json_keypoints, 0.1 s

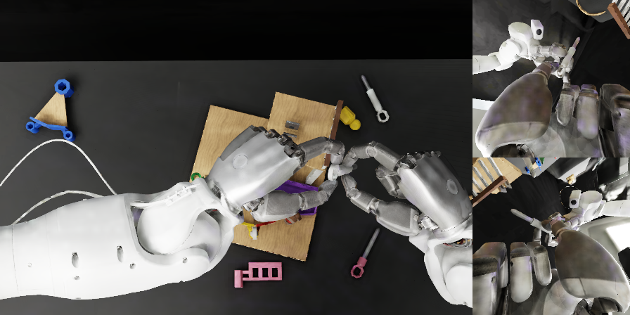R 392 -116 316, 27 85 -45, -94 15 -30, 10, tips -44 -85 192, -42 -102 192, -26 -77 96, -8 -80 90, 10 -86 79. L 384 -94 343, 7 -87 -49, 94 -11 34, 18, tips -45 82 192, -44 108 192, -25 79 99, -6 81 93, 14 87 84. Camera 260 33 1030, 20 0 -98, 2 -100 0
{"right": {"points": [359.3, -218.0, 369.4, 406.1, -117.9, 320.3, 377.8, -113.6, 311.3], "thumb": [-44.2, -85.2, 191.6], "index": [-41.7, -101.5, 192.0], "middle": [-26.4, -77.1, 95.7], "ring": [-8.3, -80.0, 90.2], "little": [10.0, -86.2, 79.2]}, "left": {"points": [375.4, 10.1, 402.6, 401.8, -96.1, 349.8, 366.0, -91.7, 337.0], "thumb": [-45.3, 81.6, 191.7], "index": [-43.9, 108.4, 192.2], "middle": [-24.8, 79.4, 98.5], "ring": [-5.6, 81.1, 93.1], "little": [13.8, 86.8, 83.6]}}

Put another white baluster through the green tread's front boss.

{"right": {"points": [359.3, -218.2, 369.4, 410.6, -118.8, 321.7, 373.4, -113.0, 310.0], "thumb": [-44.2, -85.1, 191.6], "ring": [-8.3, -80.1, 90.2], "little": [9.9, -86.3, 79.0]}, "left": {"points": [375.2, 10.4, 402.2, 393.1, -94.8, 346.5, 374.4, -92.5, 339.8], "thumb": [-45.4, 81.3, 191.8], "index": [-43.8, 108.2, 192.1], "middle": [-24.8, 79.4, 98.6]}}
